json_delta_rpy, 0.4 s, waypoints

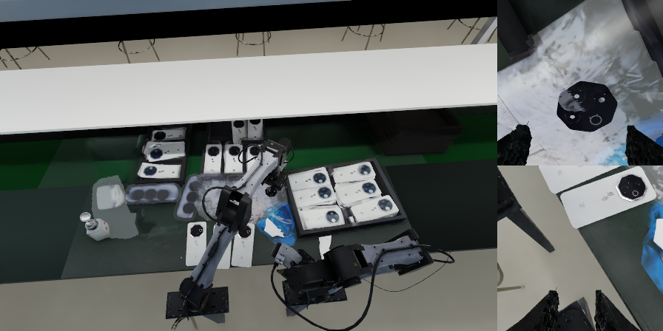R 49 -85 167, 32 50 -80, 83 -55 -1, 26. L 402 -100 60, 3 0 -100, -53 -85 -2, 64. Camera -131 19 999, 56 -3 -82, -9 -100 -2

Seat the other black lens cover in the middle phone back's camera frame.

{"right": {"position": {"x": 3.2, "y": 13.8, "z": -14.0}, "rotation": {"roll": 3.3, "pitch": -2.8, "yaw": 2.8}}, "left": {"position": {"x": -2.2, "y": -1.8, "z": -16.0}, "rotation": {"roll": 2.7, "pitch": 0.9, "yaw": -8.8}}}
